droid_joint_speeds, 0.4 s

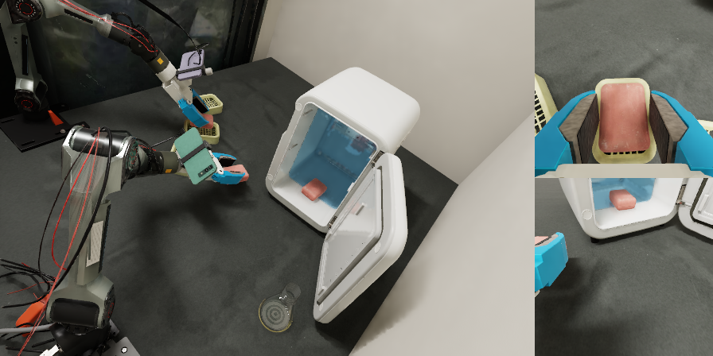R joints 41 116 -58 72 -58 103, 461 -86 84, 92 -2 -39, -2 -100 -1, 51. L joints 51 93 -70 -6 29 144, 467 173 83, 62 -27 -74, -40 -91 0, 54. Camera 14 -653 786, 52 50 -69, 83 -50 27

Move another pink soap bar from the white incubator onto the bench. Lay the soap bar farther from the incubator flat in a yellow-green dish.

[0.03, 0.41, -0.58, 0.22, -0.05, -0.21, 0.75, 0.01, 0.01, -0.01, -0.05, 0.01, 0.04, 0.74]
